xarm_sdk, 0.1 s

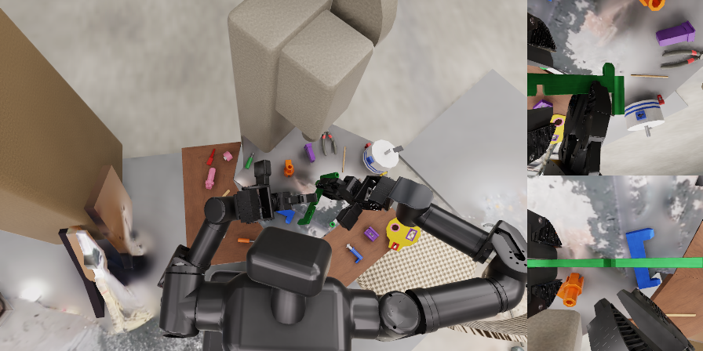R 385 -131 133, 26 55 -79, 46 65 60, 8. L 334 -75 176, 29 -72 -63, -5 -67 74, 43. Camera 20 58 1302, 32 1 -95, 6 -100 1
right.set_servo_cartesian([385.3, -131.3, 133.4, 142.9, -5.1, 148.3])
right.set_gripper_position(84)
left.set_servo_cartesian([334.0, -74.7, 175.7, 130.3, -13.1, 11.0])
left.set_gripper_position(448)

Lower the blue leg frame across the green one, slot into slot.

right.set_servo_cartesian([385.2, -131.3, 133.3, 142.9, -5.1, 148.3])
right.set_gripper_position(0)
left.set_servo_cartesian([333.5, -67.9, 169.2, 130.9, -15.8, 5.2])
left.set_gripper_position(449)
